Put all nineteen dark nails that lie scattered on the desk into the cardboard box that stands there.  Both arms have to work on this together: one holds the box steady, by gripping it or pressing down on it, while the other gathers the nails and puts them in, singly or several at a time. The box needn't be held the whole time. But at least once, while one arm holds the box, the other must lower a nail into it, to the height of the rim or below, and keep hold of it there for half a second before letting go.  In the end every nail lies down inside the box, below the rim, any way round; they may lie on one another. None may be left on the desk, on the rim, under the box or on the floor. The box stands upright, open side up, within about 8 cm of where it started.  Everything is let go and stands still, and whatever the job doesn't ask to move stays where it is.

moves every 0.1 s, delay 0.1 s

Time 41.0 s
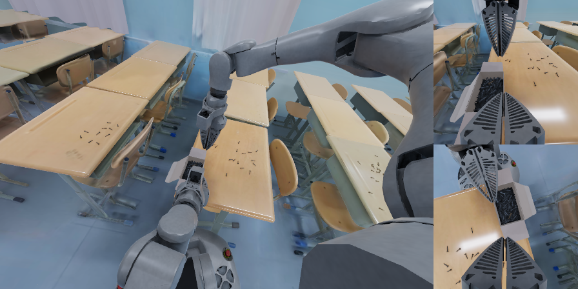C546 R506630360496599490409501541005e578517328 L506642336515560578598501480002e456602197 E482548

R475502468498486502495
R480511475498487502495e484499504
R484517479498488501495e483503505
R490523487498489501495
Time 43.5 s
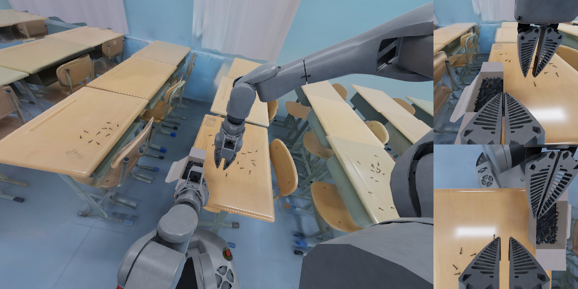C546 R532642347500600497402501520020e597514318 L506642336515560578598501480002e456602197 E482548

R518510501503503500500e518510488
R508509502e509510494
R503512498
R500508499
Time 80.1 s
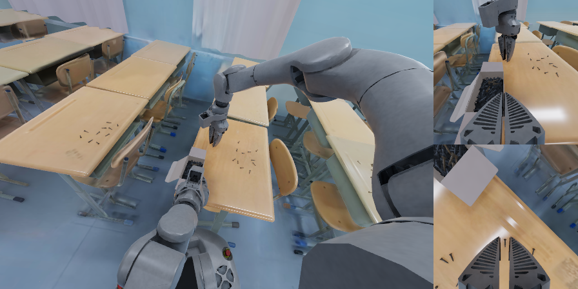C546 R520654392500600500445501584021e567534330 L506642336515560578598501480002e456602197 E482548

hold
hold
hold
hold
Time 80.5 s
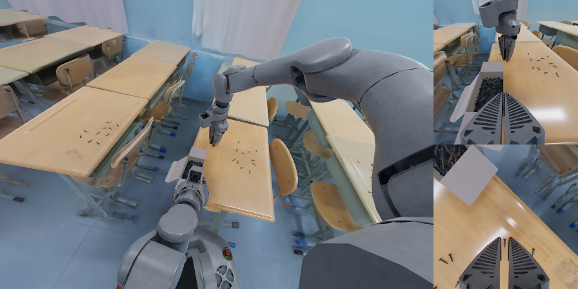C546 R520654392500600500445500584017e568534330 L506642336515560578598501480002e456602197 E482548

hold
R500500500500500500483
R500500500500500500483
R500500500500500500495
R500500500500500500495
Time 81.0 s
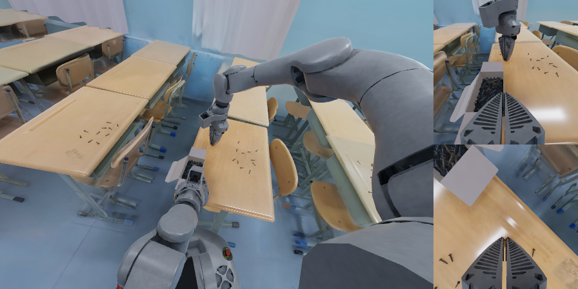C546 R520654392500600500445500584005e568534330 L506642336515560578598501480002e456602197 E482548

R500500500500500500495
R500498500
R500497500
R500491501
R501486501
R501483501
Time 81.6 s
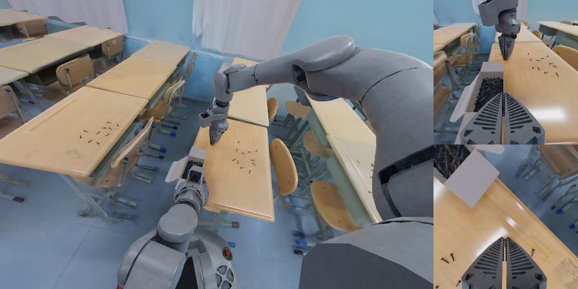C546 R520652392499600500444500583005e568532330 L506642336515560578598501480002e456602197 E482548

R501483501
R502488501
R502494501
R502499501
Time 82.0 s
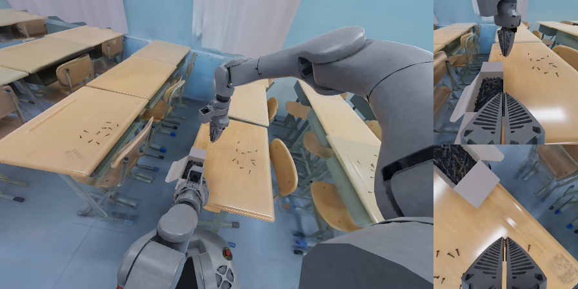C546 R519647392499600500444500583005e569529330 L506642336515560578598501480002e456602197 E482548

R502500500
hold
hold
hold
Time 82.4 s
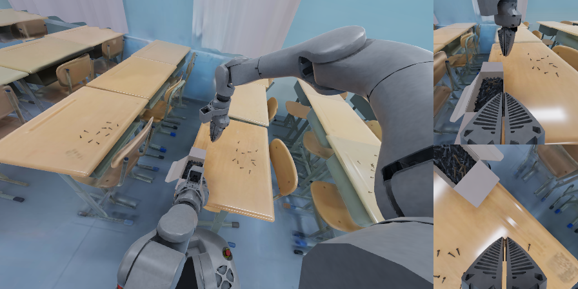C546 R520647392499600500445500583005e570529330 L506642336515560578598501480002e456602197 E482548

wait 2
R499495498500502500495
R498491495499504500495
R495480490498506500495
R492471485498508500495
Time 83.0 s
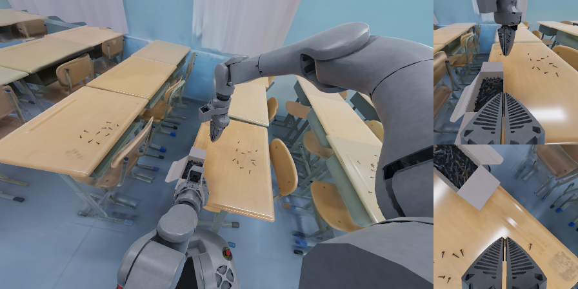C546 R519644389500600498449502586005e570526330 L506642336515560578598501480002e456602197 E482548

R487466481499509500495
R486467479499510499495
R484475474498511499495
R483483471498511500495
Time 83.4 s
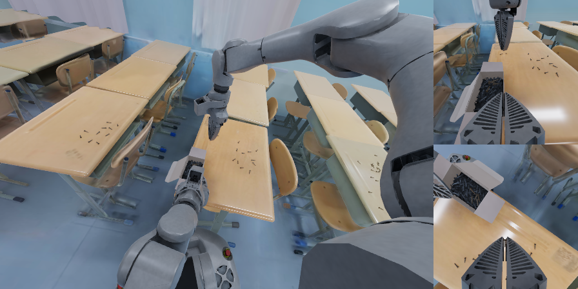C546 R514632379500600494463506593005e570518330 L506642336515560578598501480002e456602197 E482548

R480492464498512500495
R478496460497512500495
R477499454497512499495
R474500450498512499495
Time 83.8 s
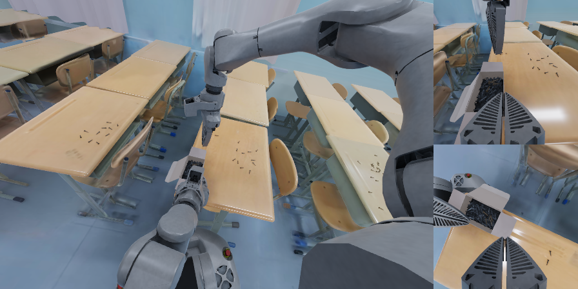C546 R504630363498600490480509597005e568515330 L506642336515560578598501480002e456602197 E482548

R479503454497511498495
R484505461497511498495
R488512471497511499495
R492518476497510499495
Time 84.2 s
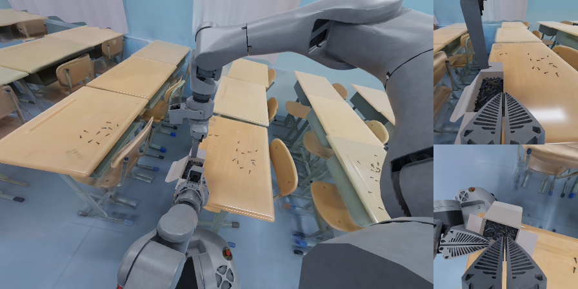C546 R496631347498599487496513599005e564519331 L506642336515560578598501480002e456602197 E482548

R495526484497509499495
R497532490497508499495
R498527495498507499514e494510500
R499519497498506500509e495501500
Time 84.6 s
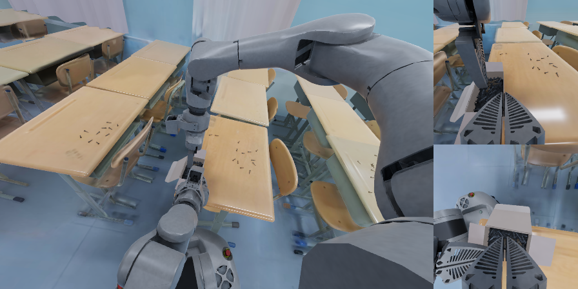C546 R495642341498598483508518598006e562526332 L506642336515560578598501480002e456602197 E482548

R495506504500503501508
R496501504
R497500503
R498500502
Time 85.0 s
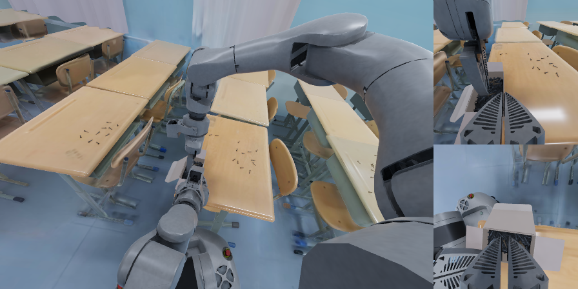C547 R494643342497598482511518598013e561527332 L506642336515560578598501480002e456602197 E482548

R498500502
hold
hold
R500493502502496500500
R501486502503492501500
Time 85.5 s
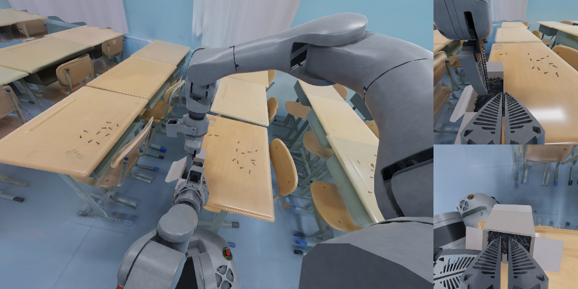C547 R494642343497599483509517598013e562525331 L506642336515560578598501480002e456602197 E482548

R510479506503488501500
R520475511503486501500
R531481519504484501508e529469494
R540489524504483502508e537475491
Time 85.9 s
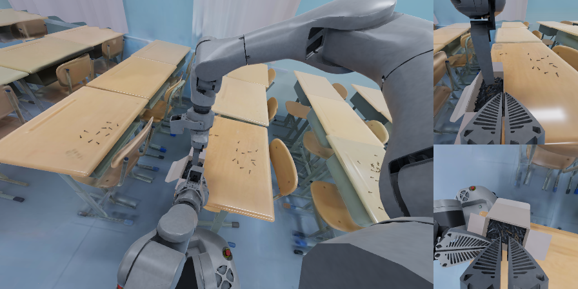C547 R503636347500599488489512599016e569517330 L506642336515560578598501480002e456602197 E482548

R549495528504482502506
R556498531504481502500
R556507531504481503500
R554514531504482503500e546510481
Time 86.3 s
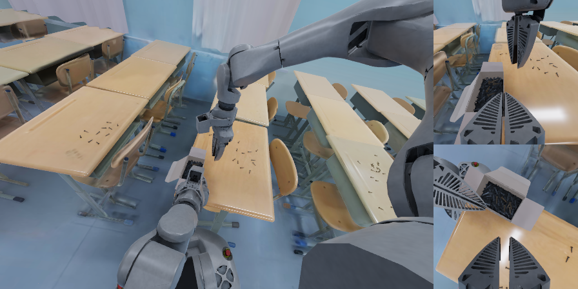C547 R526637359501600494462506592021e585512324 L506642336515560578598501480002e456602197 E482548

R547518525503484502500e537515483
R543521520502486502500
R530515513502488502500
R518509508502490501500
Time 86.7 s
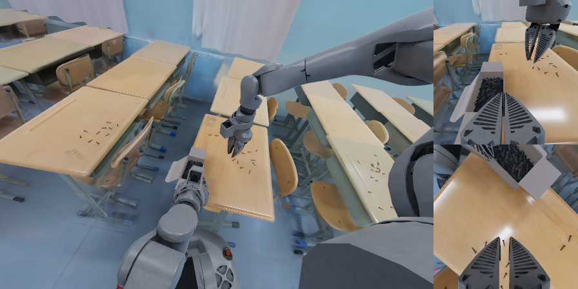C547 R544644368500600499443501582021e596515319 L506642336515560578598501480002e456602197 E482548

R507508505501495501500
R501511502
R500509499
R499504498
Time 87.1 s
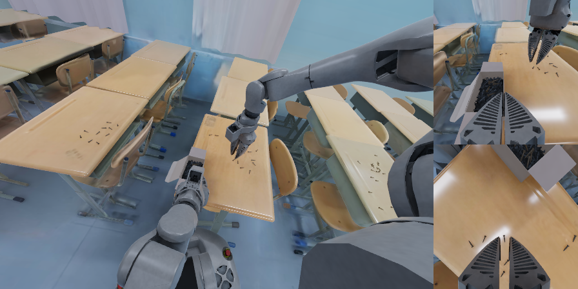C547 R546647369500600500440500580021e598517318 L506642336515560578598501480002e456602197 E482548

hold
hold
R499506500
R499511499
R500510499
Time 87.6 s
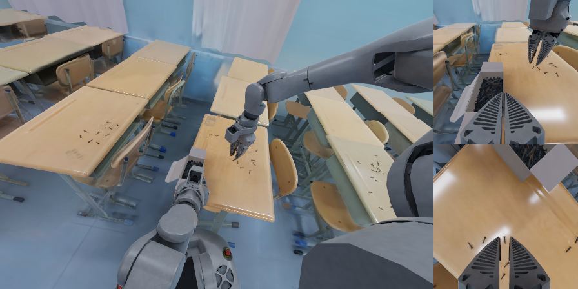C547 R546649369499600500440500580021e598518318 L506642336515560578598501480002e456602197 E482548

R500509500
R499510501
R499507500
R499505500
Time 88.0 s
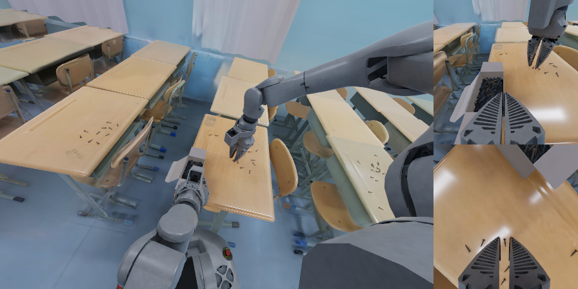C547 R546652369499600500440500580021e597519319 L506642336515560578598501480002e456602197 E482548

R499505501
R499505501
R499504500
R499502500
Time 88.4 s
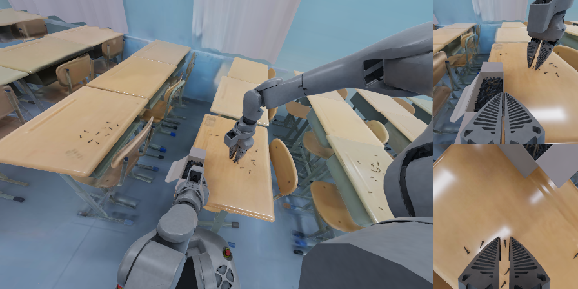C547 R546654369500600500440500580021e597520319 L506642336515560578598501480002e456602197 E482548

hold
R499501501500499500496
hold
hold
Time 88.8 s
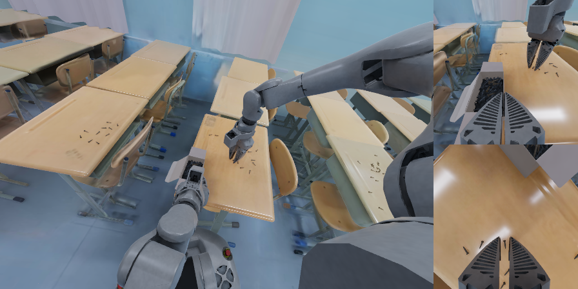C547 R546654369499600500439500579017e597521319 L506642336515560578598501480002e456602197 E482548

hold
hold
hold
R500500500500500500483
R500500500500500500483
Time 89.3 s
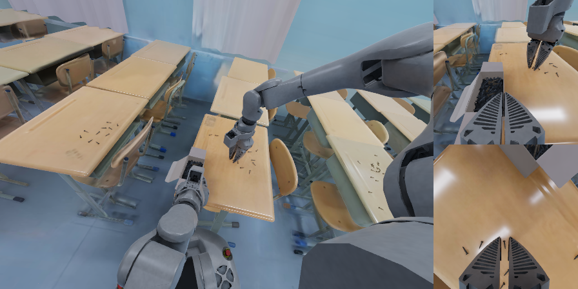C547 R545654369499600500439500579005e596521319 L506642336515560578598501480002e456602197 E482548

R500500500500500500495
R500500500500500500495
R500500500500500500495
R500498500
R500497500
R500491500
R501486500
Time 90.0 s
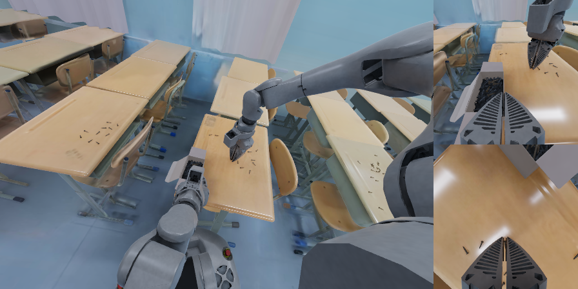C547 R545653369499600500439500579005e597520319 L506642336515560578598501480002e456602197 E482548

R501484501
R502484501
R502490500
R502496500
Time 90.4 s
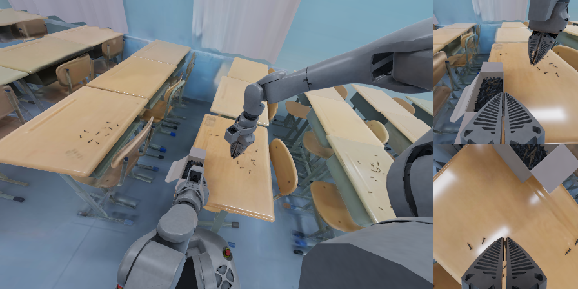C547 R545647369499600500438499579005e598518318 L506642336515560578598501480002e456602197 E482548

R502499499
R503500499
R503500499
hold
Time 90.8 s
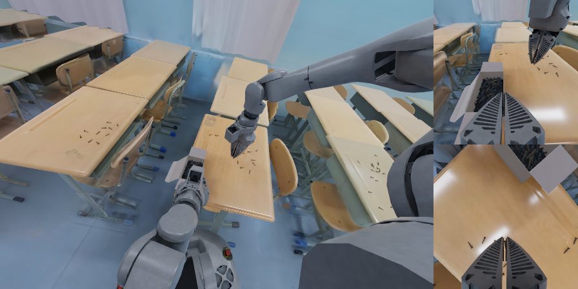C547 R545647369499600500439500579005e598517318 L506642336515560578598501480002e456602197 E482548

hold
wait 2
R494497497499496500495
R489494495499492501495
R474485491498487502495
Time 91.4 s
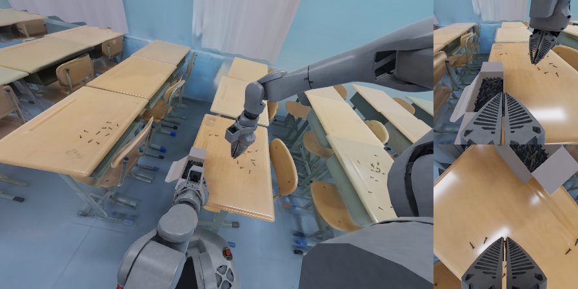C547 R544646368499600499436501577005e597516319 L506642336515560578598501480002e456602197 E482548

R462478485497484502495
R449473480497481502495
R442472475497479503495
R437481472497478503495e472499515
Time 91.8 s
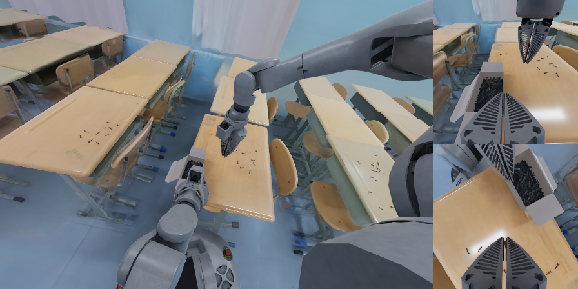C547 R526636360497600494419501559005e590513322 L506642336515560578598501480002e456602197 E482548

R436491470496478503495e465506517
R446503470495479502495
R452506475496479502495
R465515481496481502495
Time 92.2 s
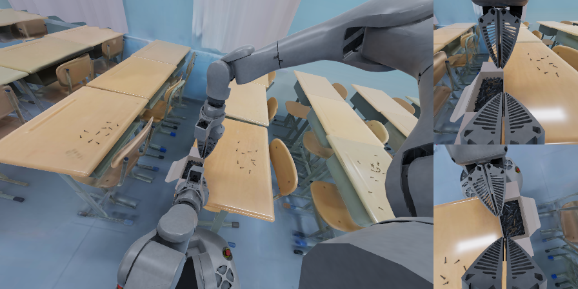C547 R503634351495599488406500533005e578515327 L506642336515560578598501480002e456602197 E482548

R476523485496482501495
R487524490497485501514
R493521494497488501509
R496512497498493501508
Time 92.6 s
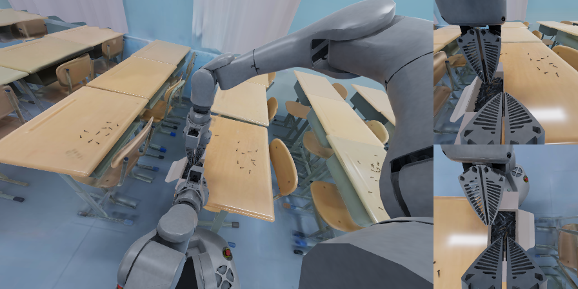C547 R497642348497599483401499514013e570521330 L506642336515560578598501480002e456602197 E482548

R497505497
R497500499
R498500499
R498500499
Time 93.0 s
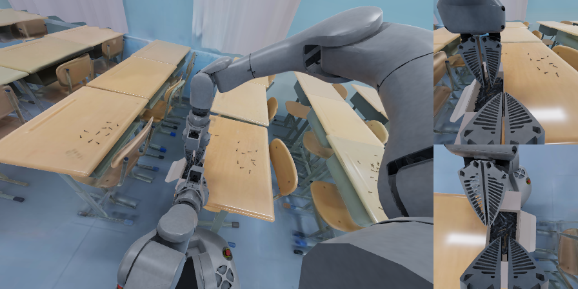C547 R497643347497598482401499512013e569523331 L506642336515560578598501480002e456602197 E482548

R498500500
R498500499
hold
hold
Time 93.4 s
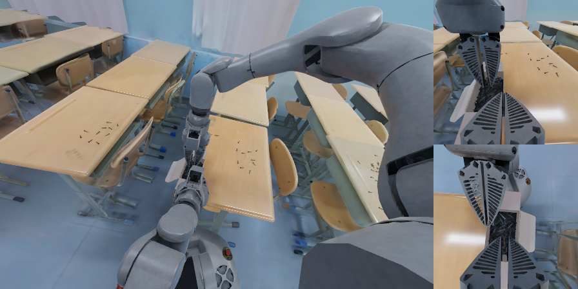C547 R497643347497598482401499511013e569522331 L506642336515560578598501480002e456602197 E482548

R500495500501500500500
R500489500502500500500
R507481505503499500500
R514476508503499500500
R527482512504499499508
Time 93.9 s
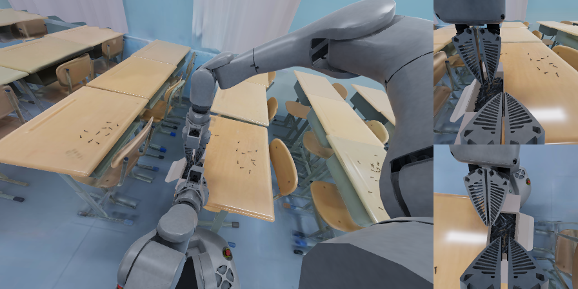C547 R498637347497599485400498509013e572519329 L506642336515560578598501480002e456602197 E482548

R535488515504498499508
R546494518504498500506
R553497520504499500500
R558501521504499500500
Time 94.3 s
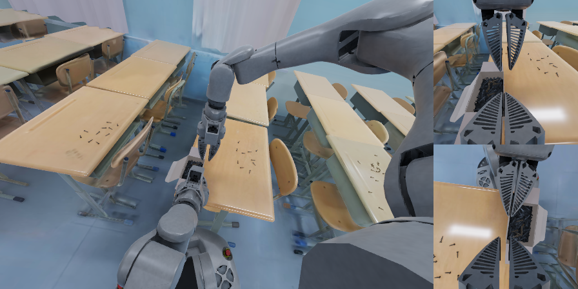C547 R516635354499600491400499506021e583515325 L506642336515560578598501480002e456602197 E482548

R559505522504499500500
R557512520503499500500
R555517520503499500500
R548518517503499500500e525518485
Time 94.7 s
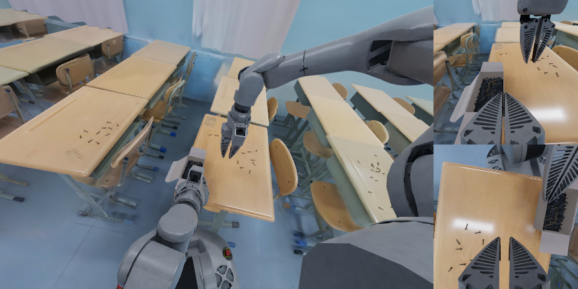C547 R539639363500600497400500502021e596517319 L506642336515560578598501480002e456602197 E482548

R541517512e521518487
R528514505501500501500
R518509503
R509509500
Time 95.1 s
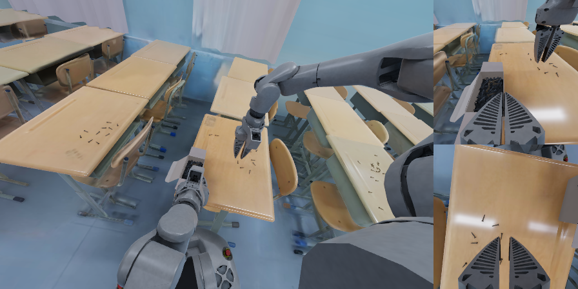C547 R551644366499600500400499501021e601522316 L506642336515560578598501480002e456602197 E482548

R505512499
R503509499
R502504500
R502502501
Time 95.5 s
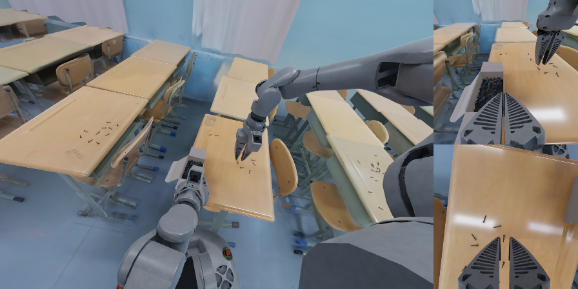C547 R552647366499600499400499501021e602523315 L506642336515560578598501480002e456602197 E482548

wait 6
R501505499501500499500
R501510499
R500509497
R500509498
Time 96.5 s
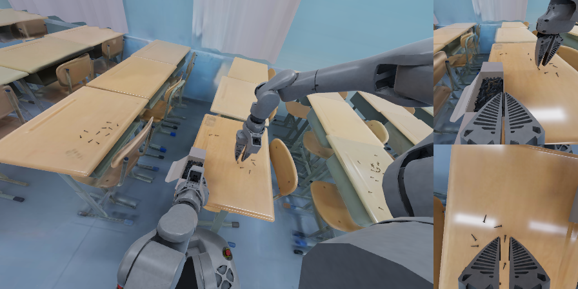C547 R552650366500600500400500501021e602524315 L506642336515560578598501480002e456602197 E482548

R500510499
R500507499
R500505500
R500504500
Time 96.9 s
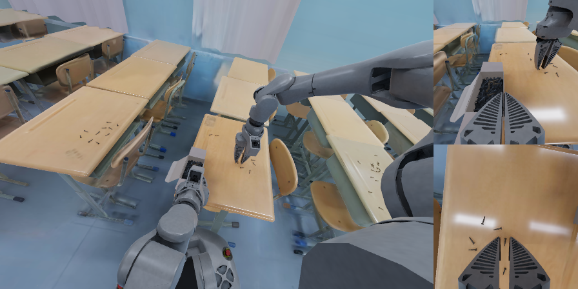C547 R552653366500600500400500501021e601525316 L506642336515560578598501480002e456602197 E482548

R499504500
R499503500
hold
hold
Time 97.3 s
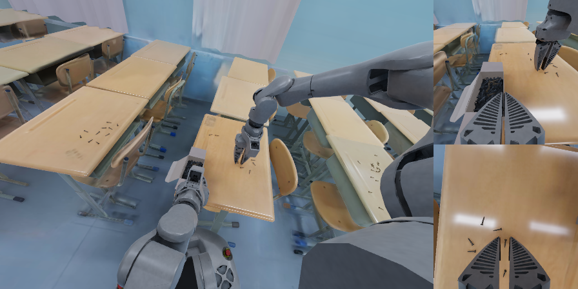C547 R553654366500600500400500501021e601526316 L506642336515560578598501480002e456602197 E482548

R499500501500500500496
hold
hold
hold
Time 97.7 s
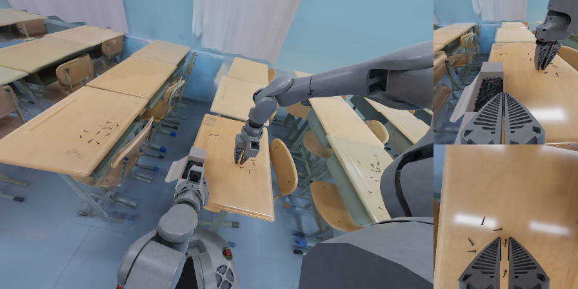C547 R553654366500600500400500501017e601526316 L506642336515560578598501480002e456602197 E482548

hold
hold
R500500500500500500483
R500500500500500500483
R500500500500500500495
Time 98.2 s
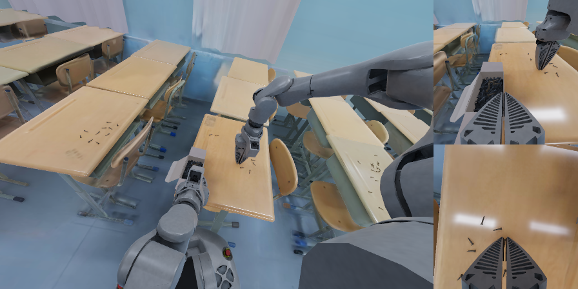C547 R552654366500600500400500501005e601525316 L506642336515560578598501480002e456602197 E482548

R500500500500500500495
R500500500500500500495
R500499500
R500497500
R500491500
R500486500
R500484499
R500484499
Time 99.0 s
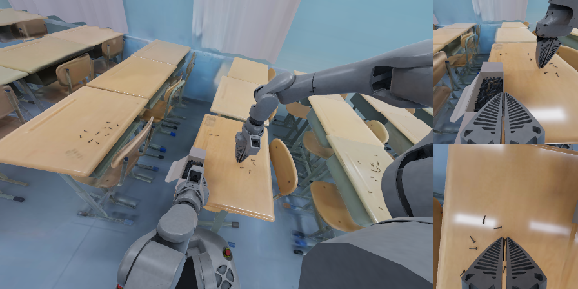C547 R552650366500600500400500501005e602524315 L506642336515560578598501480002e456602197 E482548

R500489499
R501496499
R502499498
R502500498
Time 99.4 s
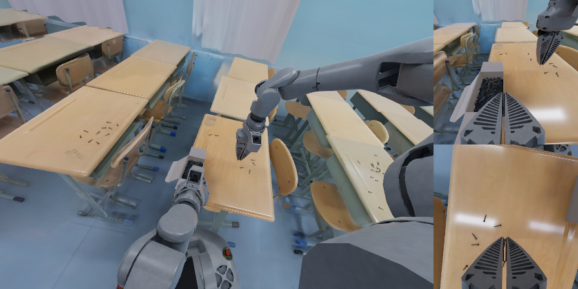C547 R552647366500600501400500501005e602523315 L506642336515560578598501480002e456602197 E482548

R502500498
R502500498
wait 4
R500494500500501500495
R500488500500503500495
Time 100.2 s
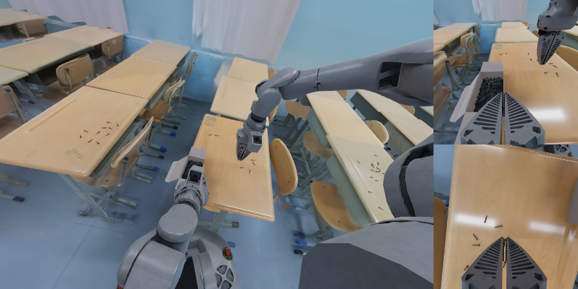C547 R552646366500600500400500502005e603522314 L506642336515560578598501480002e456602197 E482548

R498475502500505500495
R497465505500507500495
R489467512501508501495
R482473516502508500495
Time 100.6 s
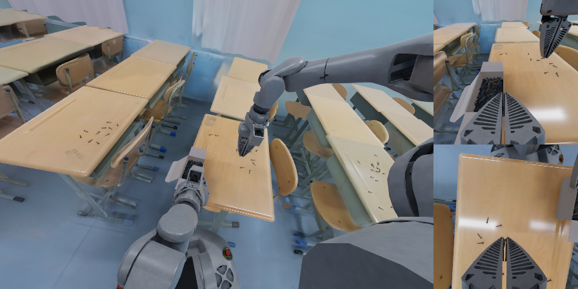C547 R551635366500600498401500510005e602519315 L506642336515560578598501480002e456602197 E482548

R472484523502509500495
R464492527501509500495
R463500522500509499495
R463503516500509499495
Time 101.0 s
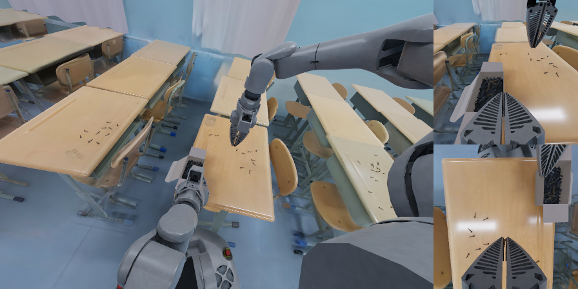C547 R538630375499600499403499523005e595516320 L506642336515560578598501480002e456602197 E482548

R464503503501510499495
R465502492501510499495
R461501475500510500495
R459501464500510500495
